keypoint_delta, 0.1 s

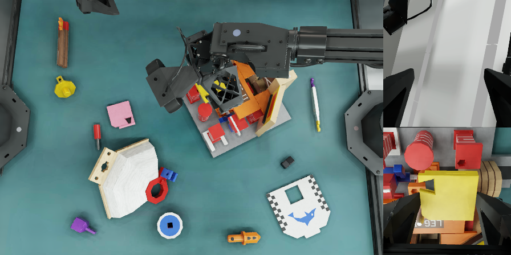R 58 662 230, -1 100 2, -45 -2 89, 53. L -114 499 342, 62 -33 -71, 21 -81 55, 67. Camera 784, 3 98 21, 100 -3 0

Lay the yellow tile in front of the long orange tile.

R501503498484499533521502460 L500501502498501499502495503
